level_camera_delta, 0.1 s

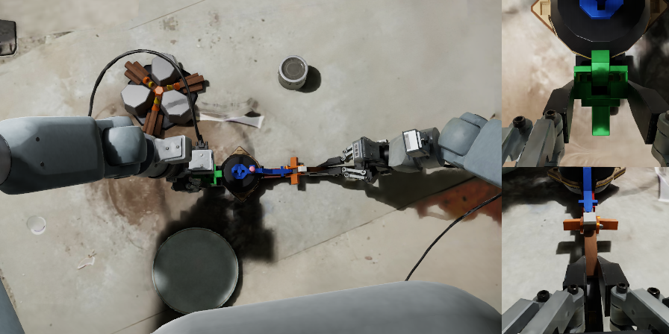R 145 1175 241, -83 56 -6, -5 2 100, 11. L -89 1171 228, 43 90 3, 5 0 -100, 42. Camera 1204, 0 98 20, 100 0 0

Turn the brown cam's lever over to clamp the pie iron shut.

R499497500500500494497 L500500500500500500458
